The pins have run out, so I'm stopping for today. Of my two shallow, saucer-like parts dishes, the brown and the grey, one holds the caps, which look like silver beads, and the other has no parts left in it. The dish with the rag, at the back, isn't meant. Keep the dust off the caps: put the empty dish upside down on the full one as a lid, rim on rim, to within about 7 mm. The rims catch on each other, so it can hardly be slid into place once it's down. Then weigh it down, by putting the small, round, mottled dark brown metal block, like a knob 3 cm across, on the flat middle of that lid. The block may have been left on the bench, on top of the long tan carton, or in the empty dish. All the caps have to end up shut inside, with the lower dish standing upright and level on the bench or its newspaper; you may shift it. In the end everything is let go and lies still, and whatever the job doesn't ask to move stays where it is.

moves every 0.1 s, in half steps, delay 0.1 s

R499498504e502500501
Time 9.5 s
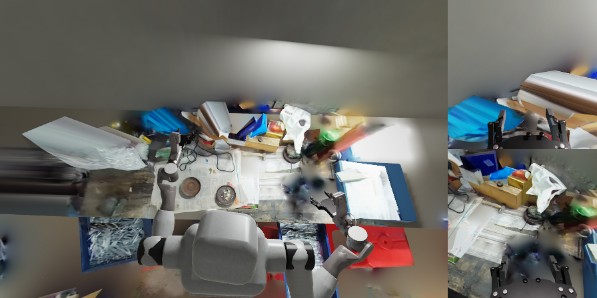C568 R617786303475559577594498533070e581762194 L451784388519526595598500480070e432780245

R497494515503502502500e502504504
R493488534509502504500e505508511
R489482551514504507500e508512517
R486478563515504510500e510514524
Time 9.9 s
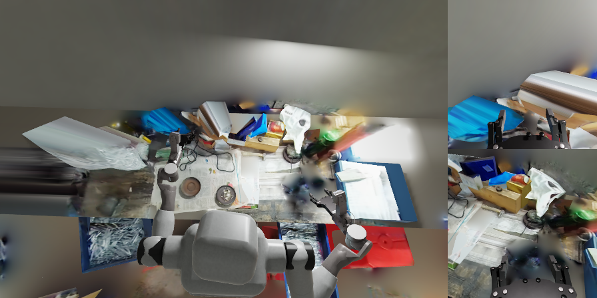C568 R616785308474555579595499531070e582763195 L451784388519526595598500480070e432780245

R482472575517506514500e514516529
R480466586519508515500e517518536
R476464591519508518500e517518539
R470462596518508520500e520520545
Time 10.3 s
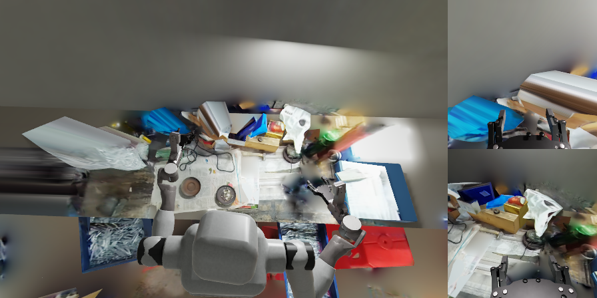C568 R613779323474542587596505527070e584766201 L451784388519526595598500480070e432780245

R468462599517508521500e521520551
R462460600516508523500e521518554
R459464598510508524500e524516557
R453470596506506523500e526514561
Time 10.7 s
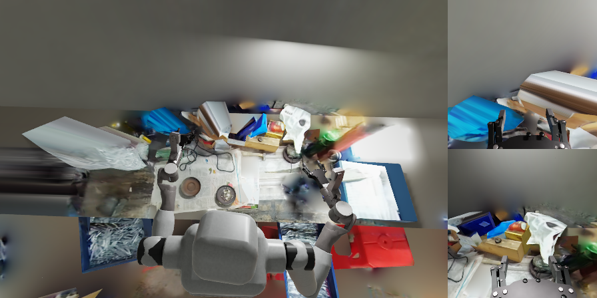C568 R607771342474528592596518521070e588769210 L451784388519526595598500480070e432780245

R450474594501506523500e526510564
R444482588497506522500e526506564
R437490581494504520500e526504564
R433500573488502518500e525500566
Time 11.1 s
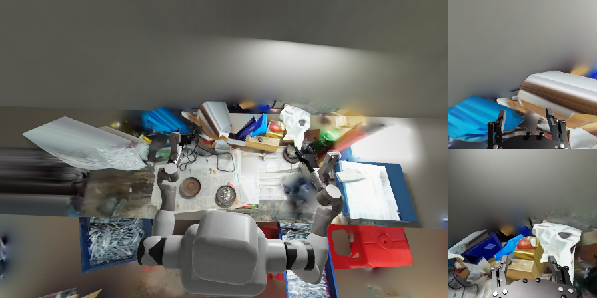C568 R597768360475525594593534515070e593771222 L451784388519526595598500480070e432780245

R431508564484500513500e527496567
R433514556480498508500e527492567
R433522544476498503500e528488565
R437528535475498497500e525484563
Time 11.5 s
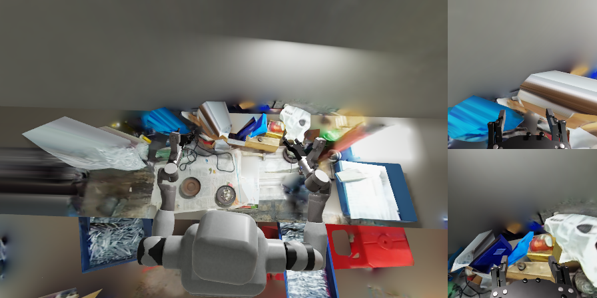C568 R584771372473535590589545509070e598770235 L451784388519526595598500480070e432780245

R443534524473498493500e524482560
R450538512471498490500e525478556
R461538504471496485500e524476553
R471538497474496482500e522474549
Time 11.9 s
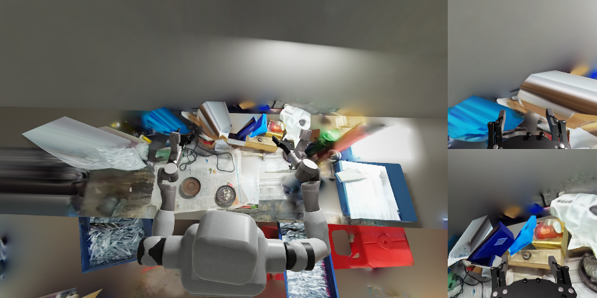C568 R573779375475554580591542501070e603766246 L451784388519526595598500480070e432780245

R484538491475498480500e521474544
R493538485476496479500e520472541
R504534483478496475500e518472537
R512528482479498474500e516474533
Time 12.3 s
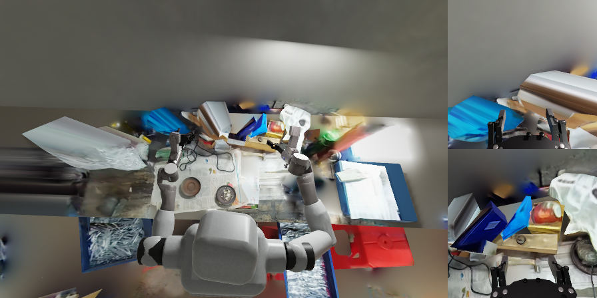C568 R569788372481571568596529496070e607761254 L451784388519526595598500480070e432780245

R515524481480498476500e516474530
R519520484483498479500e513476526
R522516486488500479500e512478521
R521512488490500483500e510482517
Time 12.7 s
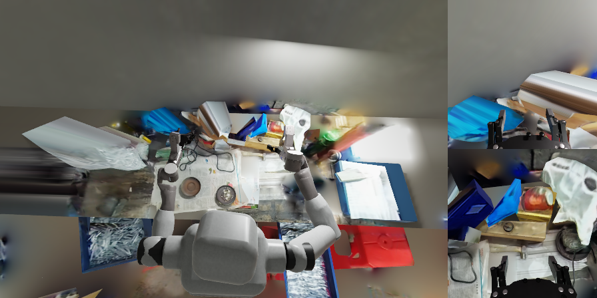C568 R572793368493581558599513495070e610757260 L451784388519526595598500480070e432780245

R520508489490500486500e508486513
R517504492494500488500e506490509
R511502495497500493500e504494505
R506502499e502496501
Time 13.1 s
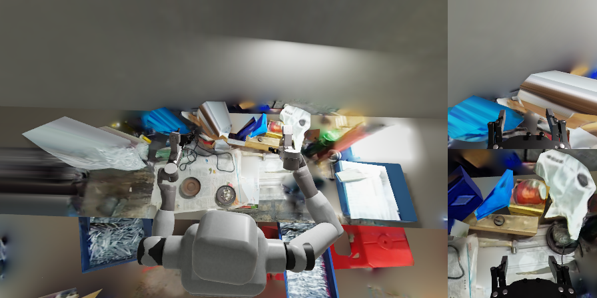C568 R575795366500585553600504495070e611754262 L451784388519526595598500480070e432780245

hold
hold
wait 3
R502502504e497500505
R499512516496504502500e488504518
